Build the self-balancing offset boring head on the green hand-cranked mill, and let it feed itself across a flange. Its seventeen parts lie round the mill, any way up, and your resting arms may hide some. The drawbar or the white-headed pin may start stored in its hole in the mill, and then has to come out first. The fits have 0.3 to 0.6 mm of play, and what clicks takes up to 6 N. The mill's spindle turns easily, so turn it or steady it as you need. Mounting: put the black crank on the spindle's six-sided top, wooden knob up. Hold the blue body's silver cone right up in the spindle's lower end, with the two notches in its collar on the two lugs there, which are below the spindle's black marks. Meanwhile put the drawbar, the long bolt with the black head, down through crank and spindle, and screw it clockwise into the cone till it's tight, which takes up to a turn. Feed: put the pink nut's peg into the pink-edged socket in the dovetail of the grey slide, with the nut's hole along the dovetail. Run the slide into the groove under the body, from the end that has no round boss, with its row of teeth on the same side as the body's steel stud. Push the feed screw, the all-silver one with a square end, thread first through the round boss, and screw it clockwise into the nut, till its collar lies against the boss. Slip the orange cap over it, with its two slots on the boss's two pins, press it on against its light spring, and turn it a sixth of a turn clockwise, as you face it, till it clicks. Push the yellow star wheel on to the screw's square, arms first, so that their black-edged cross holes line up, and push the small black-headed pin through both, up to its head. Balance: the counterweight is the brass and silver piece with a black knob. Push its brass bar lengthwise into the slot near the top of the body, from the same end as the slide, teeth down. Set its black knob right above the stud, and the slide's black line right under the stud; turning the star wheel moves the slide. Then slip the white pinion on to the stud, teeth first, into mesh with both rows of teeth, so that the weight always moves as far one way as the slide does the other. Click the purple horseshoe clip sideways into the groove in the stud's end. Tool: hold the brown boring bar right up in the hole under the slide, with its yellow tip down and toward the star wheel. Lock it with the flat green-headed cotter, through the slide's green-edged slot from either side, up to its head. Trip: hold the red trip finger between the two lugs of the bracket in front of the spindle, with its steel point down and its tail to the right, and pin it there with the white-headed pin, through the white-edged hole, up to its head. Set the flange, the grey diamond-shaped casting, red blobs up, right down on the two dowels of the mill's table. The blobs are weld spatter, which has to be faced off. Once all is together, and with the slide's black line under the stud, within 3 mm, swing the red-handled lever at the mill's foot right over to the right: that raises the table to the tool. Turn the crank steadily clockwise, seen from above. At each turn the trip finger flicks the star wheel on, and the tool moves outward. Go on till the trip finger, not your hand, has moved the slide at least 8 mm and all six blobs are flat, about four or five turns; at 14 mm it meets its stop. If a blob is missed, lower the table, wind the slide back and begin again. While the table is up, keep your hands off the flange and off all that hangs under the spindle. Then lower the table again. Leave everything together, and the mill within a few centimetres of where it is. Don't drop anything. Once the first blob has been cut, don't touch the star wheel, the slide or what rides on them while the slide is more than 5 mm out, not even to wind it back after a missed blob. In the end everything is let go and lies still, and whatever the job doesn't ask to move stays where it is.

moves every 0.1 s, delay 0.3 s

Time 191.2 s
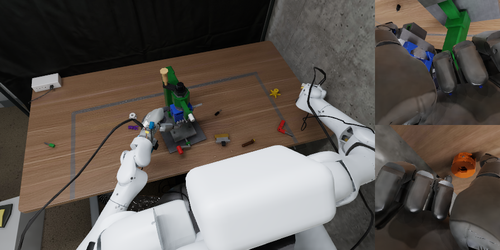C557 R648744446500600501410501456056e628660334 L484711392560576527457503590056e428689256

hold
hold
hold
R500500500501500500460
R500500500501501500460
R499501499500500500467
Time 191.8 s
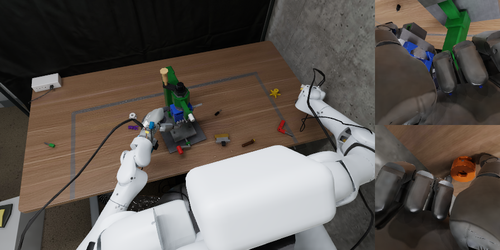C557 R648746446500600501410501456056e627661335 L484711392560576527457503590056e428689256

R498501500500500500471
R498501500499500500471
R498501499499500500471
hold
hold
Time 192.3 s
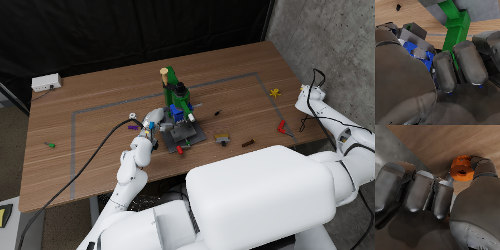C557 R648746446501600502410502457033e627661334 L484711392560576527457503590056e428689256

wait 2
R499488499 L500501500
R500476500 L500502499
R485465498504495506490
R467463494506490513490
R453470486507486517490
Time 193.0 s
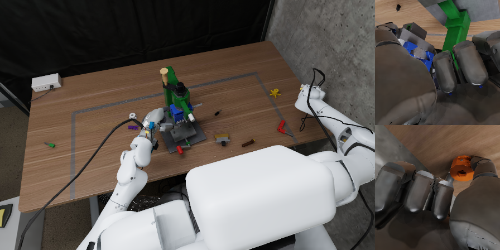C557 R647742445500600500410500457033e629659332 L484711392560576527457503590056e428689256

R446477483508484519490e521494453
R444483479508483520490e514509451
R443486477508483523490
R445484479508484523490
R445483481508484523490
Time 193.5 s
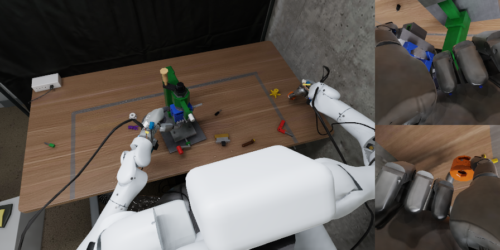C557 R621729440468594509426481436033e638653318 L484711392560575527456503590056e428689256

R443483482508484522490
R443484483508485522490
R443484483508484523490
R442485484508484523490
R441485486508484523490
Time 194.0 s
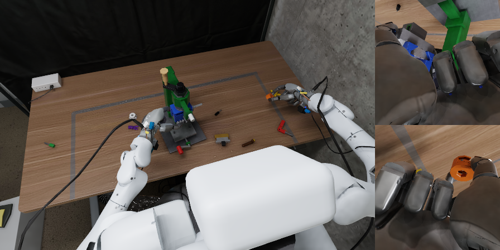C557 R591720431431572505460468414033e638662304 L484711392560575527456502590056e428689255

R439484487508484523490
R438484488509484523490
R437483488509484523490
R436483488508484523490
R436482489508483524490
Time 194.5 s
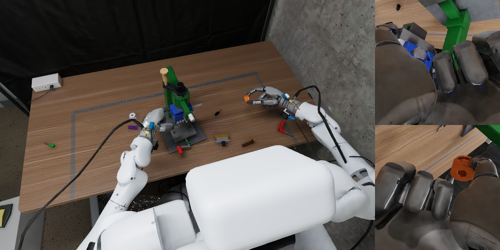C557 R561712421409540489500473404033e626676308 L484711392560575527456502590056e428689255

R437482490509484523490
R438482492508485522490
R449486494506489516490
R459490497504494510490
R472494496502498504490
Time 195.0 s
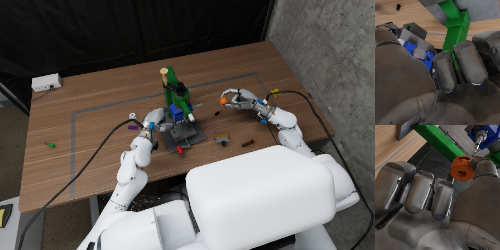C557 R531704413407505464536493407033e604690322 L484711392560575527456502590056e428689255

R476497493
R487499494
R495500496
hold
hold
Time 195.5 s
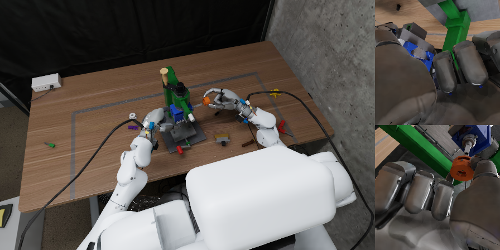C557 R516702410409499459541500409033e592692328 L484711392560575527457502590056e428689255

hold
R498500498498502499490
R496501496497504498490
R498502494498503499490
R498501495
R496500497
R494499497
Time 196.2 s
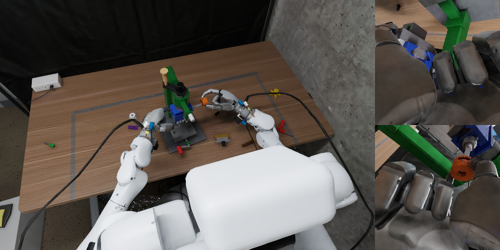C557 R515702409407499463537496407033e594694324 L484711392560575527457502590056e428689255

R494500497
R494501497
R494501497
R493500496
R492500496
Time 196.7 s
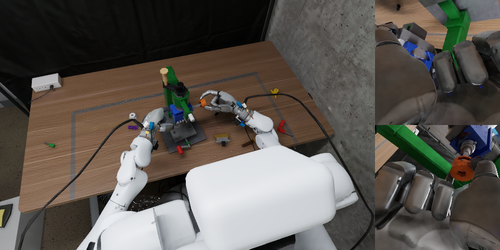C557 R513702408407499463537496407033e594694321 L484711392560575527457502590056e428689255

R494500497
R494499497
R494499497
R494499497
R494499497
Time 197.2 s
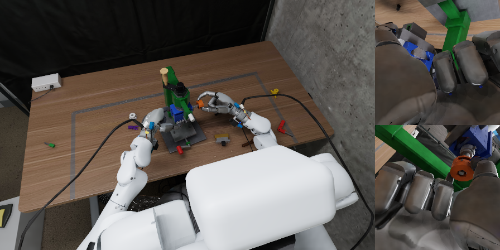C557 R510702407407500463537496407033e593695320 L484711392560575527457502590056e428689255

R493499497
R494499497
R494499497
R494499497
R495499497
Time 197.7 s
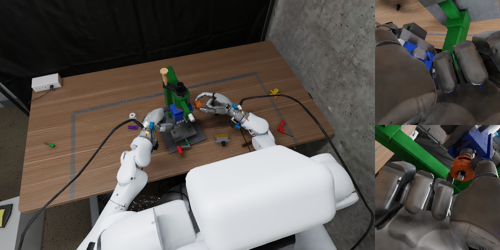C557 R507702406407500463537496407033e593695319 L484711392560575527457502590056e428689255

R494499497
R493499497
R494499497
R494499497
R494499497
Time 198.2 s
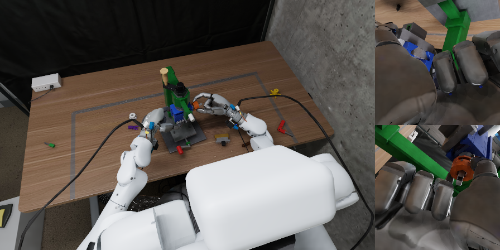C557 R505702404407500463537496407033e592696318 L484711392560575527457502590056e428689255

R494499497
R493499497
R494499497
R495499497500499500490
R494499496
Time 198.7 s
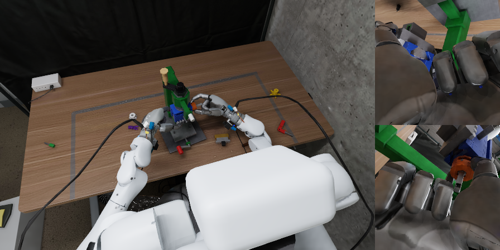C557 R503702403407500463537496407033e592696318 L484711392560575527457502590056e428689255

R495499497
R500500500500500500490
hold
hold
hold
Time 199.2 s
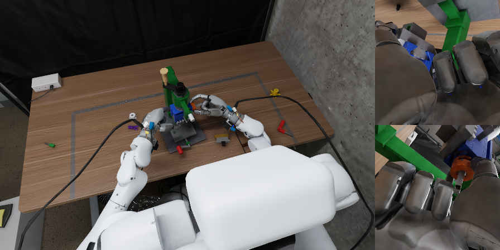C557 R502702403407499463537496407033e593696316 L484711392560575527456502590056e428689255

R499500499498500499490
R499500499495499498490
R499499498490499495490
R499499498486500493490
R500499497483500492490
R500499497483500492490
R500499498483500492490
R500499498483500492490
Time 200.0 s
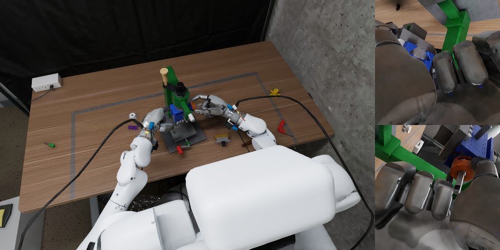C557 R502702403407500463536475410033e601695312 L484711392560576527456502590056e428689255

R500499498483500491490
R500498498483500491490
R500498498483499491490
R500498498484499491490
R500498498484499491490
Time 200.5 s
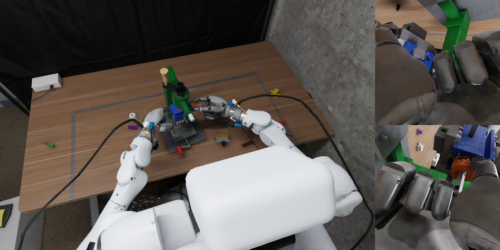C557 R502702403407501463530443423033e610690311 L484711392560576527456502590056e428689255

R499498499484499491490
R499498499483499491490
R499498499483500492490
R499498499484500492490
R499498500484499492490
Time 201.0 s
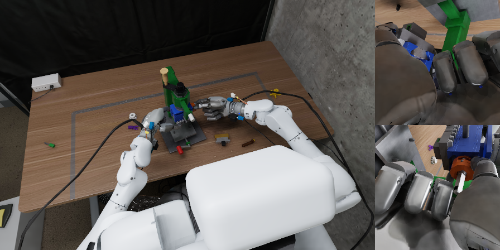C557 R503701402408503462521419445033e613686319 L484711392560576527457502590056e428689255

R499498500488499494490
R499498500492499497490
R498499500496499499490
Re503495504
R500500500
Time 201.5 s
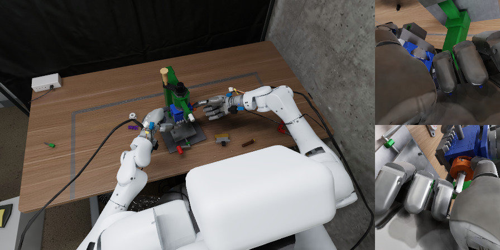C557 R503701402408504461511407465033e609684329 L484711392560575527457503590056e428689255

hold
hold
hold
hold
R500500500500500500529
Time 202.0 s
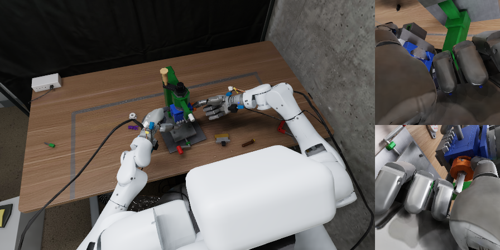C557 R503701402408504460511406466033e609683331 L484711392560575527457503590056e428689255

R500500500500500500529
R500500500500500500524
R500500500500500500505
hold
hold
hold
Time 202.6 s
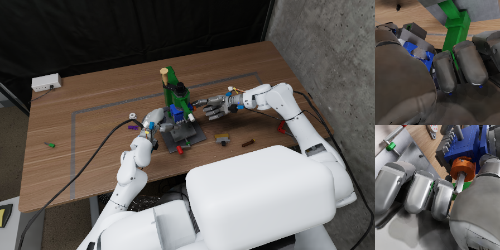C557 R503701402409504460511406467057e610682331 L484711392560575527457503590056e428689255

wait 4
R511500506 L500499501
R522500511 L500498502
R535502518501502498500 L500498501
R540502519 L500498501
R548508524505500491500e530465508 L500498501
R553514529509499483500e530457513 L500498501
R558516532512498478495 L500498501
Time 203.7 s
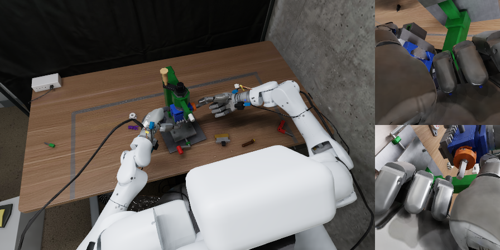C557 R513700406409504460511407466057e616676332 L484711392560576527457503590056e428689256

R557516531512497477495 L500498501
R558516531512497477500 L500498501
R557516531512497477500
R557516531513497477495
R557516530512497477495
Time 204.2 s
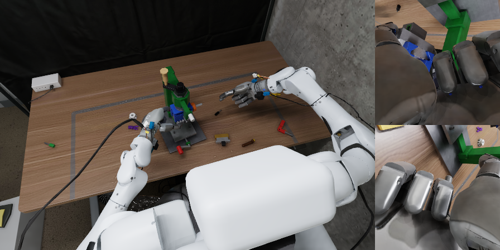C557 R541708421418542461481416449054e627659336 L484711392560576526457503590056e428689256

R557516529512497477500
R556517530512498477500e501495501
R555517529512497478495e500500500
R552518527511497479495
R555520527511497478500
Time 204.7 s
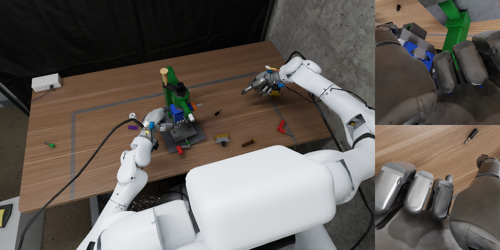C557 R571716438446580472454445430049e630649338 L484711392560576526457503590056e428689256

R557519529512498478500
R555518527511498478500
R553519525510498479500e495513500
R539516520508498484500e494515500
R527515512505499490500
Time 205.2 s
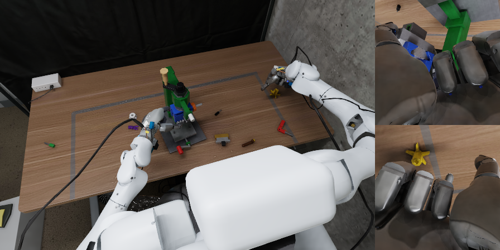C557 R599724453483598491443482420043e630649339 L484711392560576526457503590056e428689256

R514509505502499495500
R505504501
hold
hold
hold
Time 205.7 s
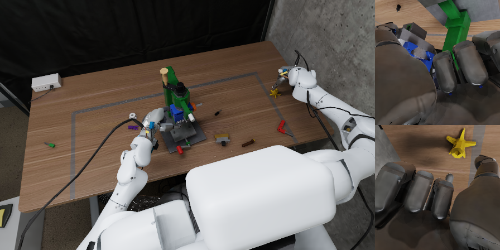C557 R611729459500600499443499418043e628653339 L484711392560576526457503590056e428689256

hold
R503509502
R506518503501500500500
R507523502
R506522500
R505518500
R504510500
R502507500
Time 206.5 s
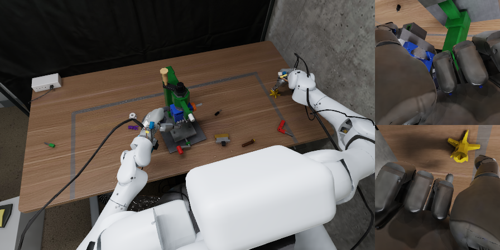C557 R613735461500600500444500417043e627656339 L484711392560576526457503590056e428689256

R501506501
R500508501
R501506500
R500505500
R500506500
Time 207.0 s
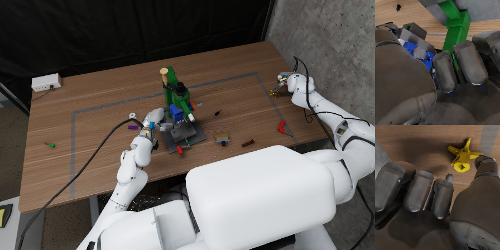C557 R614740461500600500443500418043e625658340 L484711392560576526457503590056e428689256

R500508500
R500506500
R501502500
hold
hold
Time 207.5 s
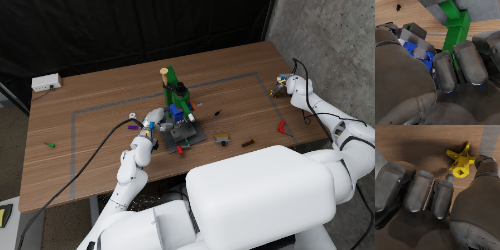C557 R614743461500600500443500418043e624659340 L484711392560576526457503590056e428689256

hold
R501500500501500500460
R500500500501500500460
R500501499500500500485
R499500499500500500485
R499500499500500500485
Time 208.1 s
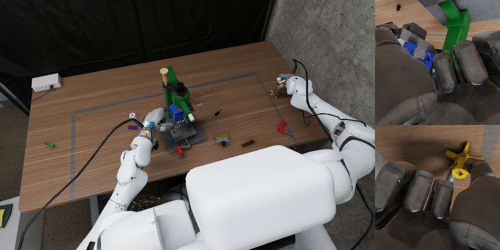C557 R615743461500600501443501418018e624660340 L484711392560576526457503590056e428689256

hold
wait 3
R500489500 L500501500
R500477500 L500502499
R485466494498500507490 L500502499
R470463486495500514490 L500502499
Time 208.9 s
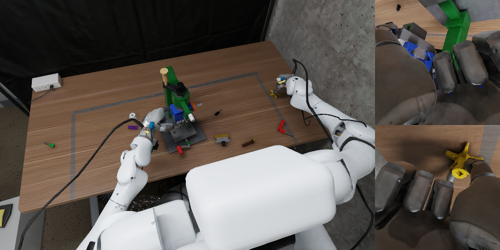C557 R614742461500600500443500418018e625658339 L484711392560576526457503590056e428689256

R456467478493499520490 L500502499
R450472475491499523490 L500502499
R448477472490498524490e505503489 L500502499
R447477473491498525490e502510489 L500502499
R446478473491499526490 L500502499
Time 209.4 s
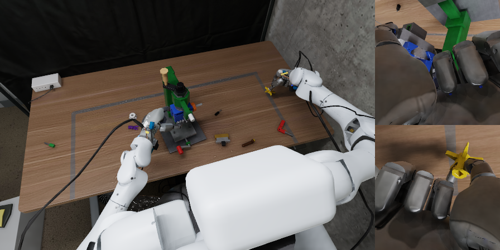C557 R598727452473596489446476419018e630653336 L484711392560575527456503590056e428689256

R447479472490499525490 L500502499
R447479472490500525490
R447480472490500526490
R447481471490499525490
R447481471490499525490
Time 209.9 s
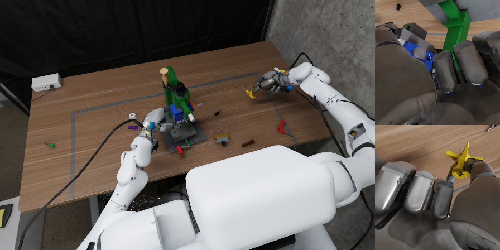C557 R570717438435571473467441426018e630657332 L484711392560575527456502590056e428689256

R446480471490499526490
R446481471489499526490e483535489
R447482472489499525490e480536488
R447481473490499525490
R458487478494500517490
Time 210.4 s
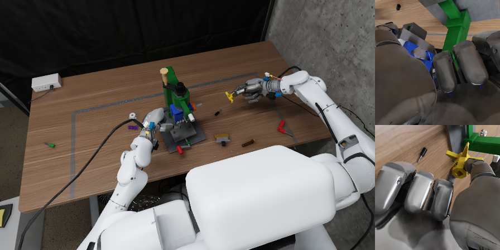C557 R543707423413530462500421439018e626668327 L484711392560575527457502590056e428689255

R467493483496500510490
R474496487498500505490
R476498489
R486500492
R494499496
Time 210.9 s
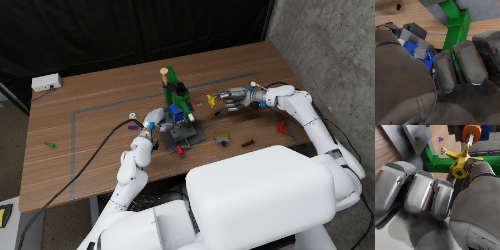C557 R524701413408502460521418447018e619679323 L484711392560575527457502590056e428689255

hold
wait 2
R497500498501500500490
R494499497503501500490
R494499496
R495500496
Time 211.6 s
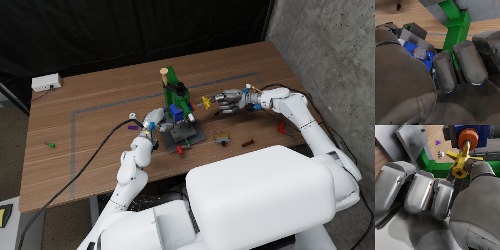C557 R520701411408502460522418447018e617681322 L484711392560575527457502590056e428689255

R496500498
R494500497
R493500495
R495500496
R494500496
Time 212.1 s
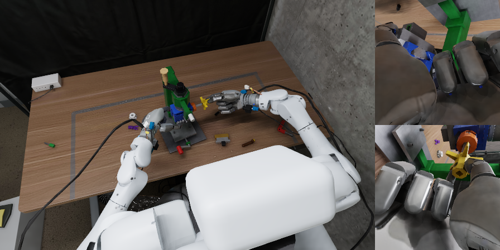C557 R517701410408503461521419445018e617682320 L484711392560575527457502590056e428689255

R493500496
R494500496
R494500496
R493500495
R494500496
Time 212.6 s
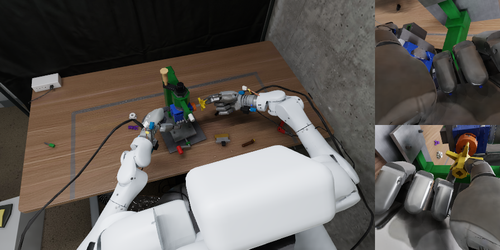C557 R515701409408503461521419445018e616683320 L484711392560575527457502590056e428689255

R494500496
R492500495
R494500496
R494500496
R493500496
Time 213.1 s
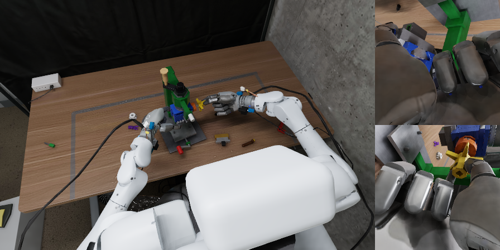C557 R513701408408503461521419445018e615684320 L484711392560575527457502590056e428689255

R493500496
R495500496
R495500496
R495500495
R495500495
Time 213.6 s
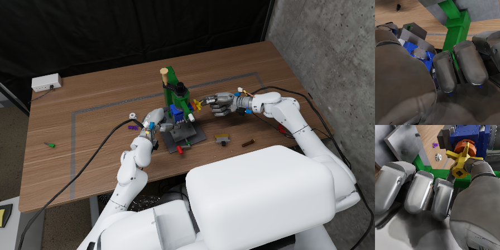C557 R510701407408503461521419445018e615685319 L484711392560575527457502590056e428689255

R495500494
R495500494
R496500494
R500500500500500500490
hold
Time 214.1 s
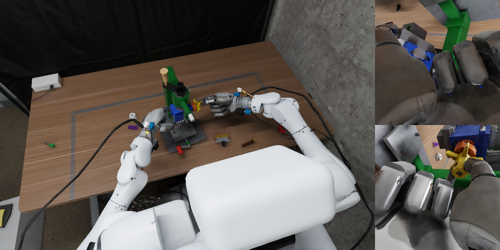C557 R510701407408503462520419445018e614685319 L484711392560575527456502590056e428689255

hold
hold
R499500499500500500528
R500500499500500500528
R500500499500500500520
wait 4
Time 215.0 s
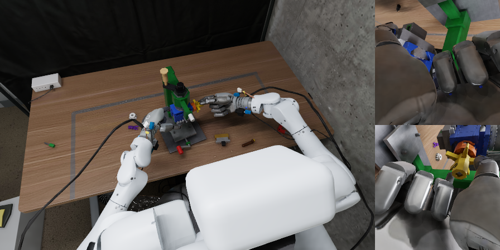C557 R510701406408503462520419445040e615684319 L484711392560575527456502590056e428689255

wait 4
R511500506 L500499501
R521500511 L500498501
R530506517505497497500 L500498501
R532510518511493494500 L500498501
R524516517518488490496 L500498501
R515520513522484488500 L500498501
R509521510523482488500
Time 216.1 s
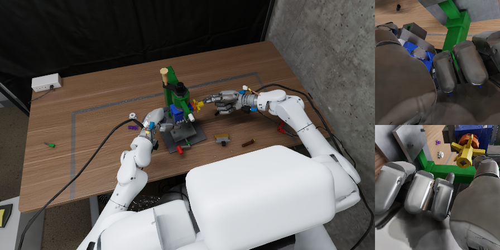C557 R521703412411513455521425437040e617680323 L484711392560576527457503590056e428689256

R509521510523483487500
R509521510524483487494
R509520510524482488494
R510520510524482488494
R510519511524483488500
